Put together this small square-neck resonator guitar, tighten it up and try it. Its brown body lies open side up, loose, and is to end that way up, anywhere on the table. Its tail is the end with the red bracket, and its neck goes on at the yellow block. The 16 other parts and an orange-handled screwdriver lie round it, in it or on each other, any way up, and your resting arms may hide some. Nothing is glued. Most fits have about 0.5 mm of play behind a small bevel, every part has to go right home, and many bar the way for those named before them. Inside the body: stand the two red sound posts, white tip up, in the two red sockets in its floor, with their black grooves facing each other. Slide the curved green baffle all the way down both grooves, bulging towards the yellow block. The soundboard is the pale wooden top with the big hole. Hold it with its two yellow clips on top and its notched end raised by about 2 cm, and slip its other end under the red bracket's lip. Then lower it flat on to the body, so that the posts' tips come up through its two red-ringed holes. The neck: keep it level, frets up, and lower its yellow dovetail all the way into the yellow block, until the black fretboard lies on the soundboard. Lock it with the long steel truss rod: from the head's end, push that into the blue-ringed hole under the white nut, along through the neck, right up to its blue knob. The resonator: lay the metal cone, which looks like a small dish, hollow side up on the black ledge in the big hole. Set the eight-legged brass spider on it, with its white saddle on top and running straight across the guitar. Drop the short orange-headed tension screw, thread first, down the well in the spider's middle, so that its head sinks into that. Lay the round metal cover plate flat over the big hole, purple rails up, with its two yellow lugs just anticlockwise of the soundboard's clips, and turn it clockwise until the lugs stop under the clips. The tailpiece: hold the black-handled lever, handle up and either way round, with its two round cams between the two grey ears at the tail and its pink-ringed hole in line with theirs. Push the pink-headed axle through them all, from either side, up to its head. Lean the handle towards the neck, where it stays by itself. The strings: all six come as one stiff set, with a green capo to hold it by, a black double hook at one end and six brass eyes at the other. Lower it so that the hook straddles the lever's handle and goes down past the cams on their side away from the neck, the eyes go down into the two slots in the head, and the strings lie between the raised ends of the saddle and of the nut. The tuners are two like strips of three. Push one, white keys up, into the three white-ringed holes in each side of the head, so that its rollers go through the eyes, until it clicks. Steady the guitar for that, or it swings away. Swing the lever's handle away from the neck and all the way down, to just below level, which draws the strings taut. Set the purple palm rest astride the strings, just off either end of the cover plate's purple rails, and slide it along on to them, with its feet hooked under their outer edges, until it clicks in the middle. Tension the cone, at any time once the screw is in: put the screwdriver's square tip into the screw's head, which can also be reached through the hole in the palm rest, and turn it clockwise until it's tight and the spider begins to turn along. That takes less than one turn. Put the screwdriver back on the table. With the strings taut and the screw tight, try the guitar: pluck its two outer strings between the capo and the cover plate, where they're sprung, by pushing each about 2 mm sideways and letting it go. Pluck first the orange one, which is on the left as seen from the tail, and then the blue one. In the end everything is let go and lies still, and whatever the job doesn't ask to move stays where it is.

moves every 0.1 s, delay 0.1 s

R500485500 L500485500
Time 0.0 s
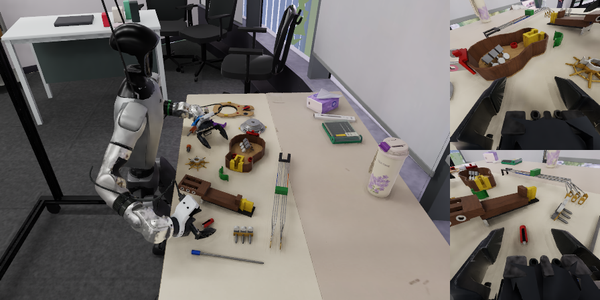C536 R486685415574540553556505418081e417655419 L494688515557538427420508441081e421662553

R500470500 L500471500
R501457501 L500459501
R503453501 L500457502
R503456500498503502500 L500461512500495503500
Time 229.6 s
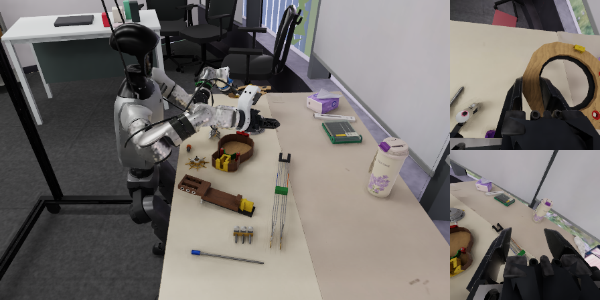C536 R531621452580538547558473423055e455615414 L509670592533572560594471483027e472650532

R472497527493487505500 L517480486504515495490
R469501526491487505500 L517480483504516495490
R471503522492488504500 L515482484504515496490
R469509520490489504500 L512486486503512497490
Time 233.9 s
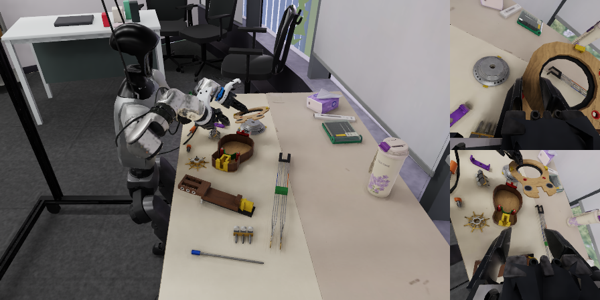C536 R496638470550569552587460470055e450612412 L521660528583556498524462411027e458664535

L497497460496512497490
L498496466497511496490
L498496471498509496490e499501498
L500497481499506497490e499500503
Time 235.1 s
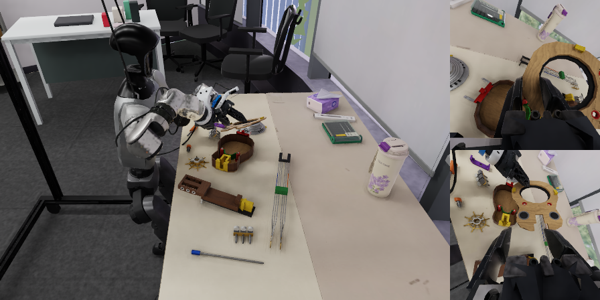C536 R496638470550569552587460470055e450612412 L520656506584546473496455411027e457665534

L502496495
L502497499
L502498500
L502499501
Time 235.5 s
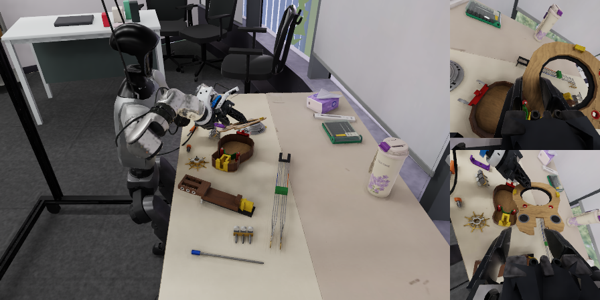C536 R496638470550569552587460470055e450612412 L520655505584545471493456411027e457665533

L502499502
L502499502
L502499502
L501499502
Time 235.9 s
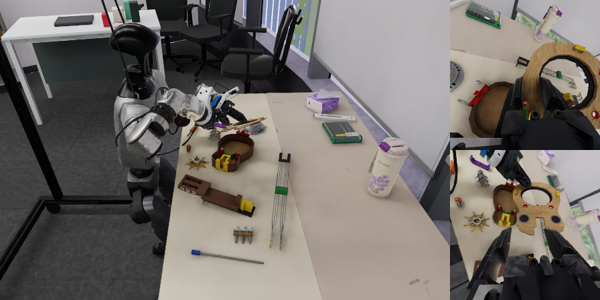C536 R496638470550569552587460470055e450612412 L520655505585545472494456411027e457665533

hold
hold
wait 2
R504505504
R507510508500501500500
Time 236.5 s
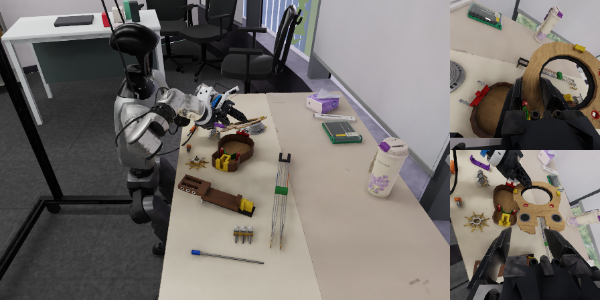C536 R496639471550569552587460470055e451613413 L520655505585545472494456410027e457665533

R509512508
R508511505
R505508503
R505507502
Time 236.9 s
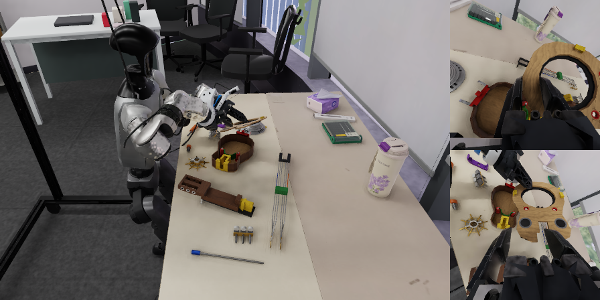C536 R499642474550569552587460470055e455614414 L520655505585545472494456410027e457665533

R504507502
R504507503
R505507504
R505506504
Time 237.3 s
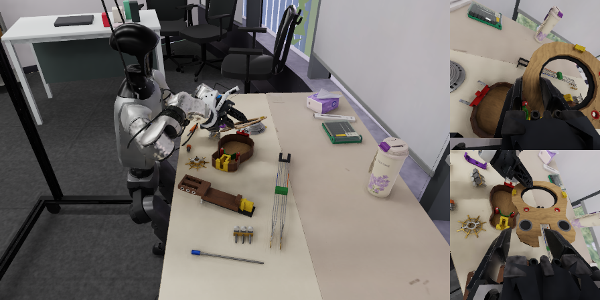C536 R500644475550569552587460470055e457616415 L520655505585545472494456410027e457665533

R503505502
R501502499
R500501499
hold
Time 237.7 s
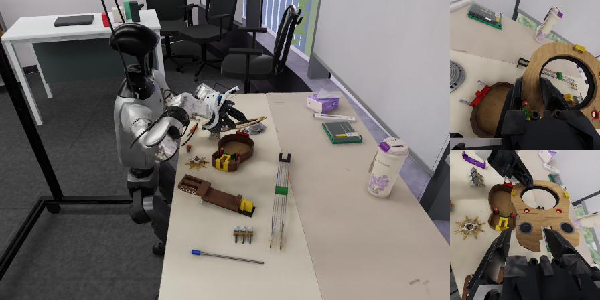C536 R501645476550569552587460469055e459616415 L520655505585545472494456410027e457665533

hold
R500501499500501499472
R500500500500501500472
R499500500501500500483
R500500500500500500486
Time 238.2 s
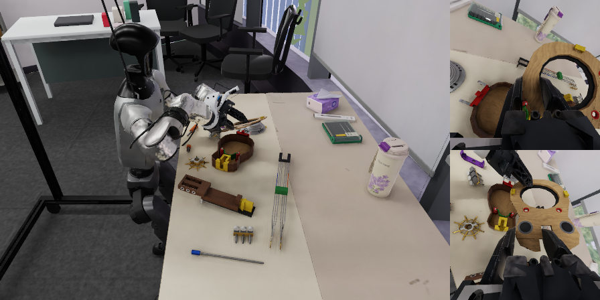C536 R501645476551569551586460469042e459616415 L520655505585545472494456410027e457665533

R500499500501500500486
R500499500500500500486
hold
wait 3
L500500500500500500514
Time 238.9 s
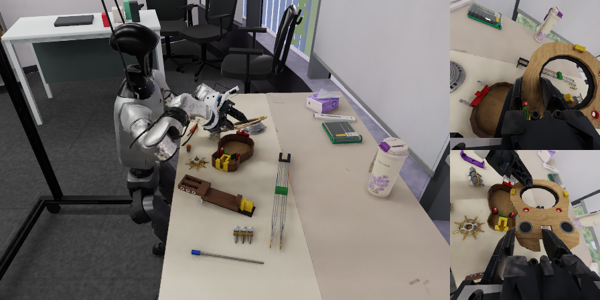C536 R501645475551569551586460469042e458616415 L520655505585545472494456410027e457665533

L500500500500500500513
L500500500500500500509
hold
hold
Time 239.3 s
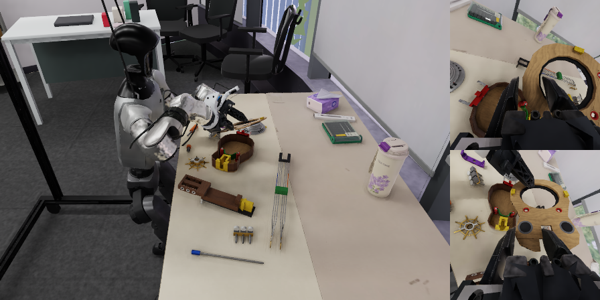C536 R501645475551569551586460469042e458616415 L520655505585545472494455411039e457665533

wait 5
L489495504
L477489508
L476489510502502498500
L483493511503503498500e492496528
L490497513504502499500e491490538
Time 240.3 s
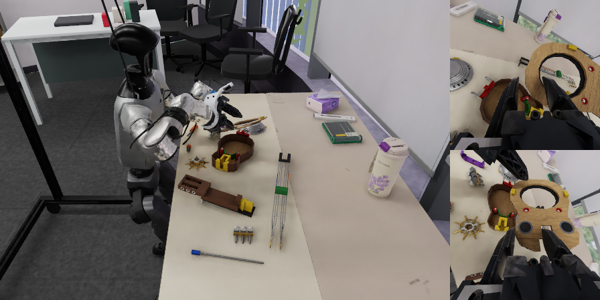C536 R501645475551569551586460469042e458616415 L514652509586544474494459409039e455663539

L491498512504503499500
L492501515507506498500
L493503522511508498500
R496513506504500503490 L494504520512511499500e481473539
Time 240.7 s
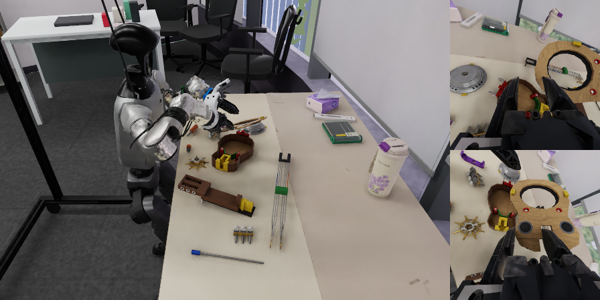C536 R501645475551569551586460469042e458617415 L512652516586545475487471405039e451657553

R491527512508501507490 L494503516511511500500
R489530514509500508490 L495502510507510500500
R488530516511501508490 L493504509507511502500
R488531517512501509490 L491505509507512504500
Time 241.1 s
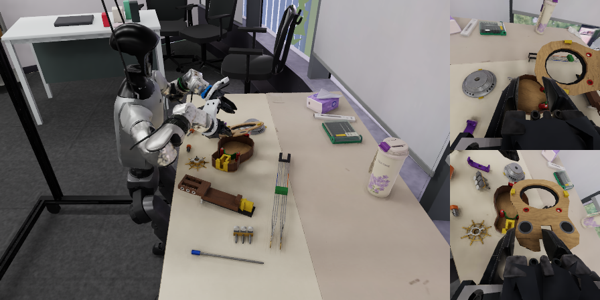C536 R499654479546568558588471464042e459622415 L509653519581548467473482406039e446650562

R491526513510501507490 L493504508506509504500
R492525513510501506490 L491505505504510505500
R492528514511502507490 L489506501502513507500
R491525513509501507490 L491505502502510506500
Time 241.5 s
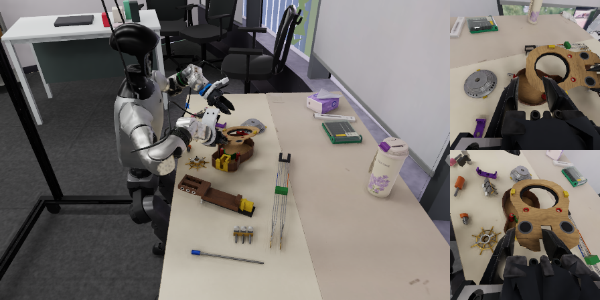C536 R495665485540564566590486459042e458630415 L506655520573555459459486410039e445645566

R491525512509501506490 L493505503502509506500e497484508
R489529514509500507490 L494503504502510506500e498483507
R488529514509500507490 L496504505502510506500
R493516509505500503490 L501507509502512506500
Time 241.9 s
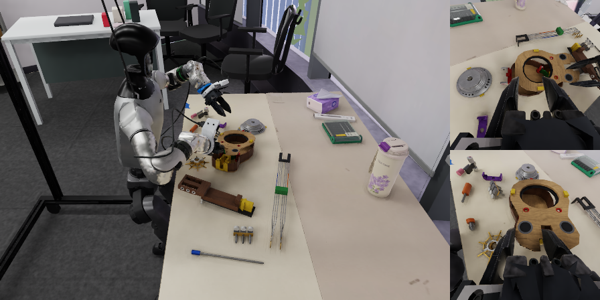C536 R492674489536560572590498456042e457637416 L502657519561561450448484416039e445640567

R496506503 L505512515505514507500
R496501501 L510513519507512505500e506487502
R496501501 L511514519507509504500e503484504
R495501501 L511513517506507502500
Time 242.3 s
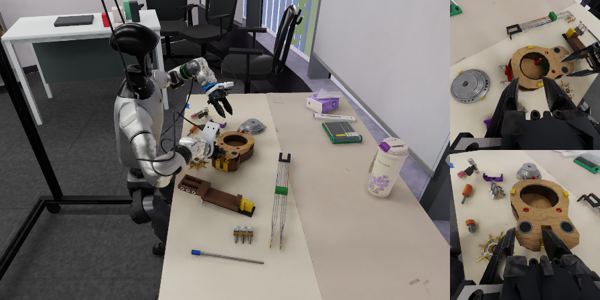C536 R492675490537558572590499455042e457640416 L503661523547569445435485425039e448638567

R495501501 L512511514505507501500
R496501501 L514514516508509501500
R498501500 L514515516510511501500
L512514515509508500500
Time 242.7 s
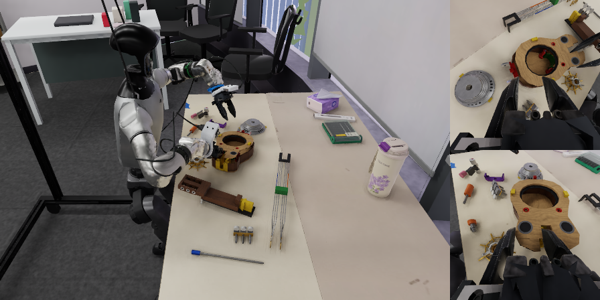C536 R491676490536559573590499456042e457640416 L507666526538574444426488434039e450634567

L509513514510507501500
L508511512509507500500
L508509510509507500500
L506508509507505500500
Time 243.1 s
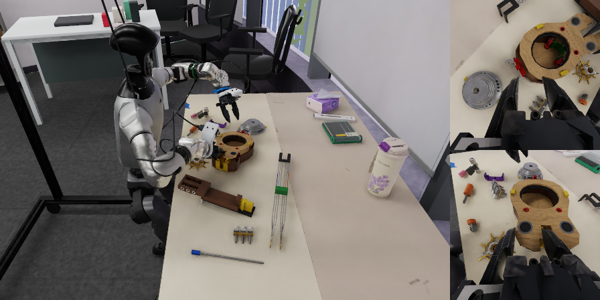C536 R491676490536559573590499456042e457640416 L509671529531580449419494441039e454632566

L506505507506505500500
L506504508507505500500
L506504507507505499500
L506505508508505499500
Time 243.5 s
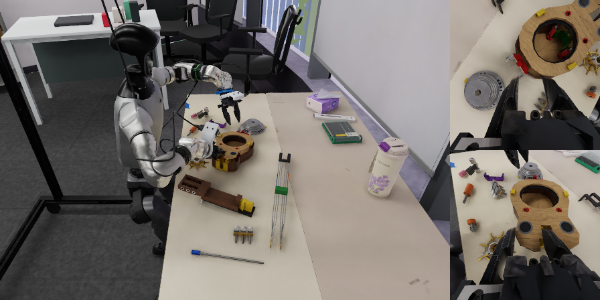C536 R491676490536559573590499456042e457640416 L509674530526584453415497447039e456631565

L505503507506504499500
L505500505503501499500
L505498504
L505496503
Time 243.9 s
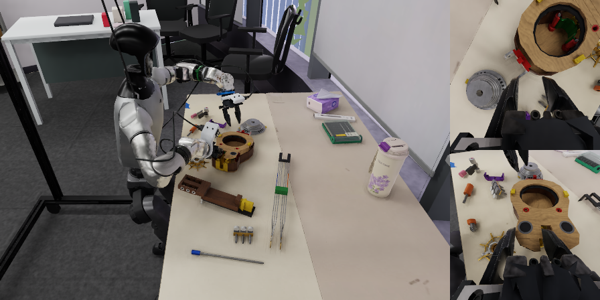C536 R491676490536559573590499456042e457640416 L509676531523587456413498451039e457631564

L505495503
L505494503
L504495503
L503496502
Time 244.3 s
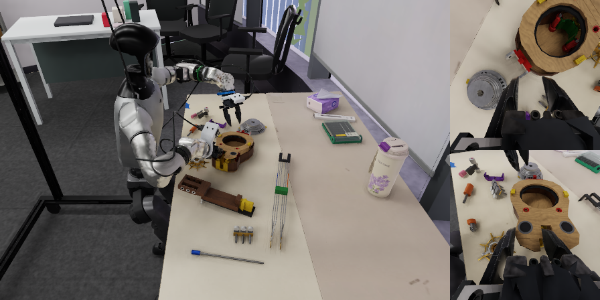C536 R491676490536559573590499456042e457640416 L510675531524587456413499450039e457631564

L502498501
hold
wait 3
R500503501
R500506501
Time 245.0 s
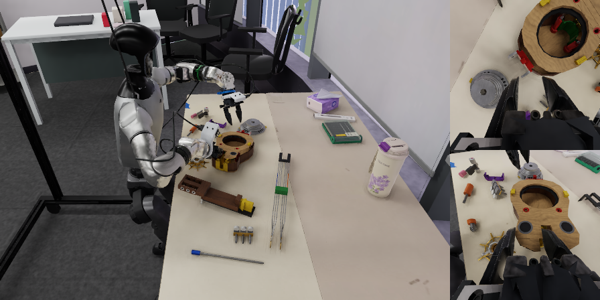C536 R491676490536559573590499456042e456640416 L511675532525586456414499450039e457631564

R500508502501500501490
R500508502
R501505502
R501503502
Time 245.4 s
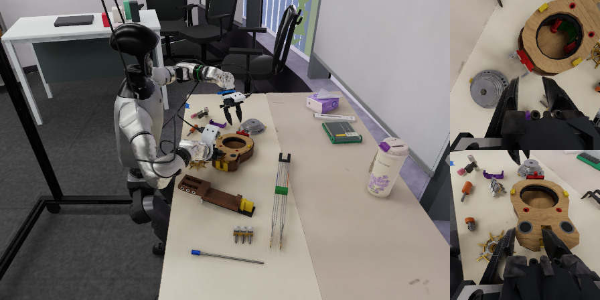C536 R491679490536559573590500456042e456641417 L511675532525586456414499450039e457631564

R500501502
hold
hold
hold
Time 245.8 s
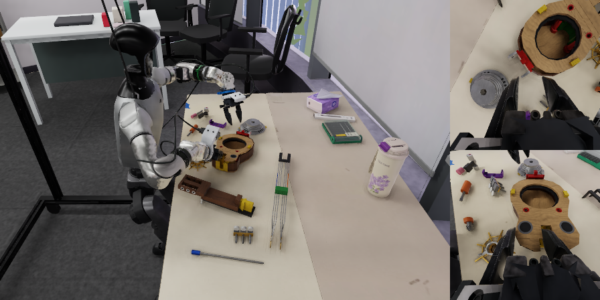C536 R491679490535558573590501456042e456642417 L511675531525586456414499450039e457631564

hold
hold
R500499501500499500490
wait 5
R501500500499499499490
R502500500
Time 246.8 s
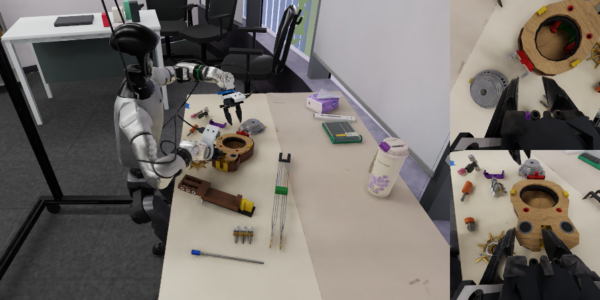C536 R492679490535559573590500457042e457642417 L511675531525586456413499450039e457631564

hold
hold
hold
hold
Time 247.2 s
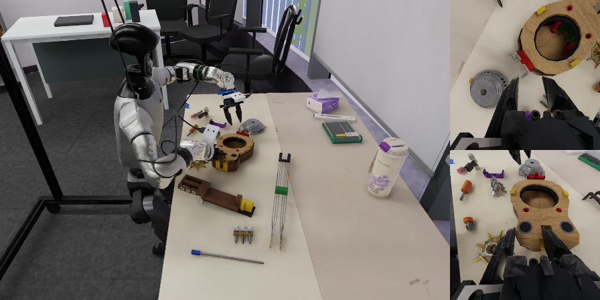C536 R492679490535559573590499457042e457642417 L511675531525586456413499450039e457631564

R500500501
R501500503
R502500503
R502500503
R502500503
R502500503
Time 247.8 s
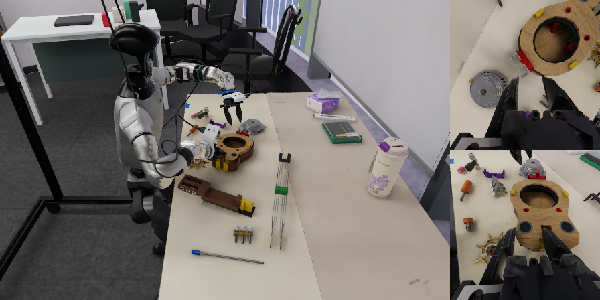C536 R492679492534559573591499458042e458642418 L511675531525586456413499450039e457631564

R502500503
R502499503
R501499502
hold
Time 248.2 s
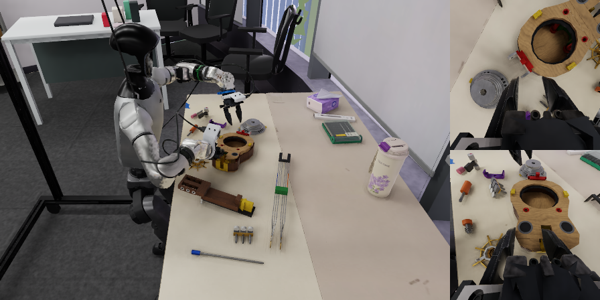C536 R493679493534559573591499458042e459643419 L511675531525586456413499450039e457631564

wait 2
R501501501502501500490
R501502501
R501503501503501499490
R501504500503500499490
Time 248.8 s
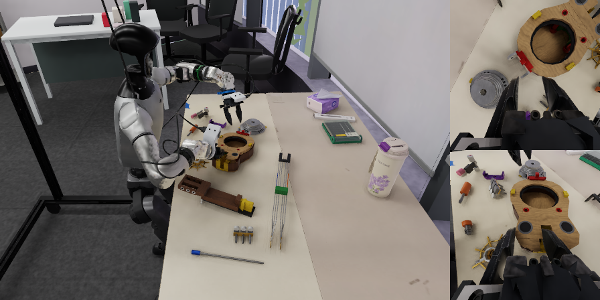C536 R493680493535558574590500457042e458643419 L511675531525586456413499450039e457631564

R500503500
hold
hold
hold
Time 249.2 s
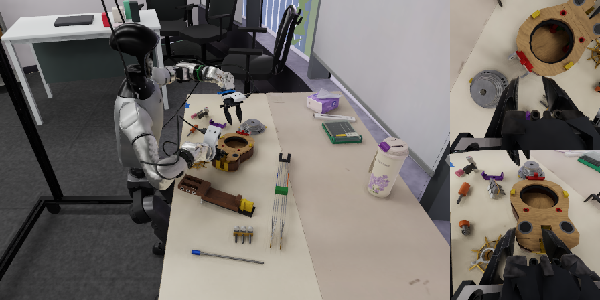C536 R493680493536556574590500457042e457644419 L511675531525586456413499450039e457631564

R499501500
R499502500502500499490
R499503501
R499503501503500499490
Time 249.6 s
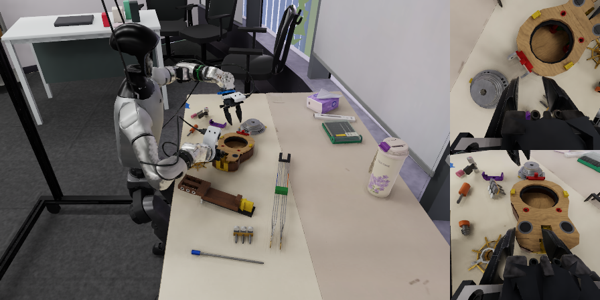C536 R493681493536555575590500457042e457645419 L511675531525586456413499450039e457631564

R500503500
R499503500503499499490
R500502500
hold
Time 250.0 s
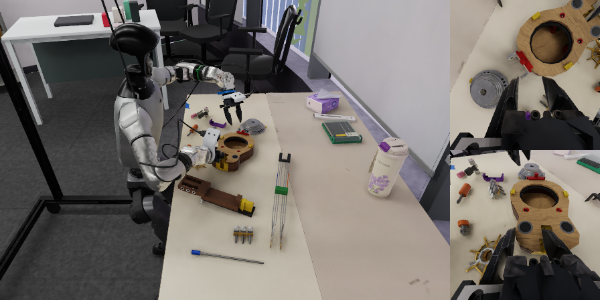C536 R493682493536552577590501457042e456646418 L511675531525586456413499450039e457631564

hold
hold
hold
R499500501500500500515
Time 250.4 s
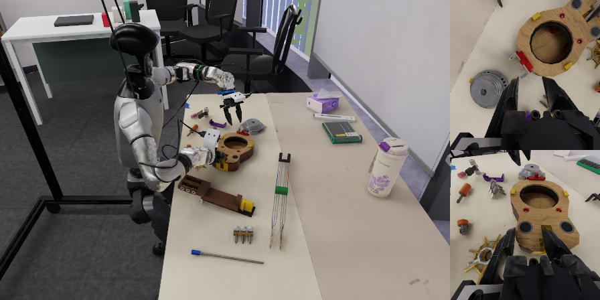C536 R493682493536552577590500457042e456646418 L511675531525586456413499450039e457631564

R499500501500500500515
R499501500499500500511
hold
hold
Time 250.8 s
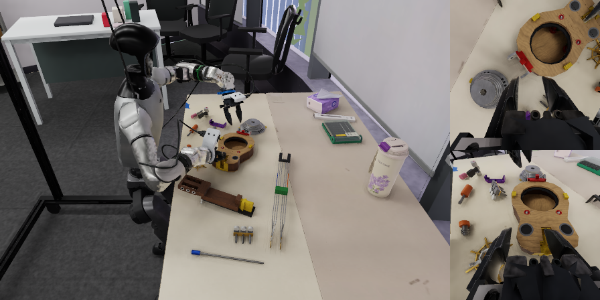C536 R493682493536552578591501458055e456646419 L511675531525586456413499450039e457631564

hold
hold
hold
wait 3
R497492489 L503498507497494497540
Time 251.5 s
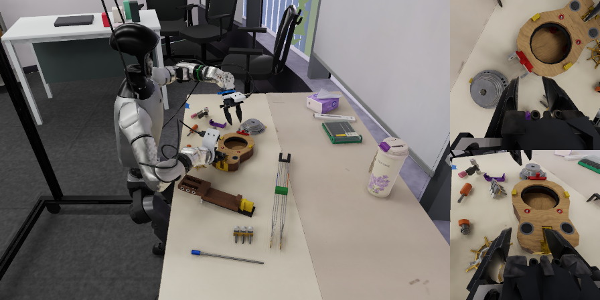C536 R493682493536552577591500458055e455645417 L511675531525586456413499450039e457631565

R494486477500502500500 L506496512494488494540
R502481469501506499500 L509495515493485491526
R512479471502509499500 L511492514493485490507
R516483478502508499500 L509492510494489492500
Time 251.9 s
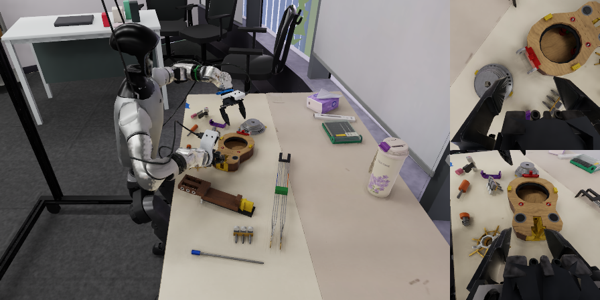C536 R494678483541554573588498452055e451639413 L513675536538582456422502437078e453633566

R519485477501510498500 L509493510495490492500
R523486474501512497500 L509495511495490492500
R528485469500514496500 L510496513495489492500
R529483469501515495500 L511496513494488492500
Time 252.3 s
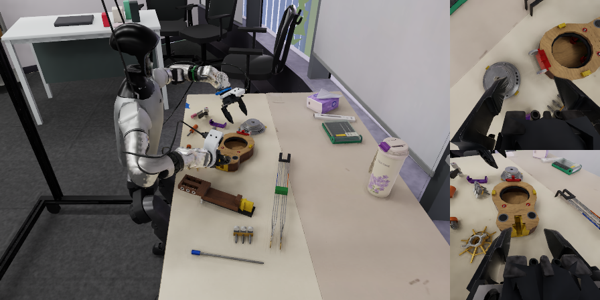C536 R500673475551552568582495442055e448633411 L516674540550575457431505428078e449635567

R529482469501515495500 L512497514494488492500
R528482470501514494500 L510499513494488492500
R528482469500515493500 L511500514495488491500
R528481466500516492500 L511502515494487491500
